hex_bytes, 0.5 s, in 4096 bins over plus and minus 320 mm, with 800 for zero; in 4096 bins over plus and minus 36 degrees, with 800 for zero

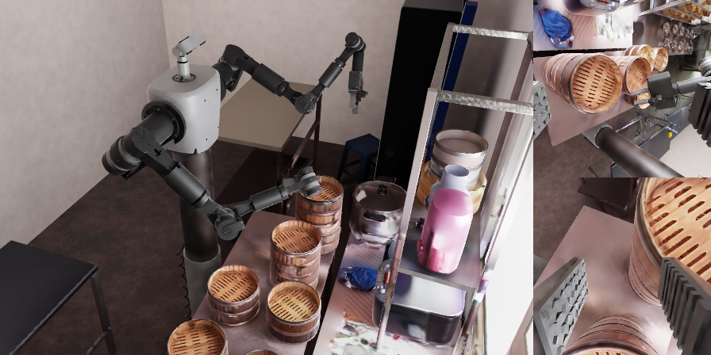R 128 1179 1614, -5 78 62, 100 0 9, 41. L 379 903 1860, -11 74 -67, -31 -66 -68, 80. Camera 1540, 0 56 83, 100 0 0

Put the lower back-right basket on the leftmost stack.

4FD7266485837E7B2F81A800800800800800800000
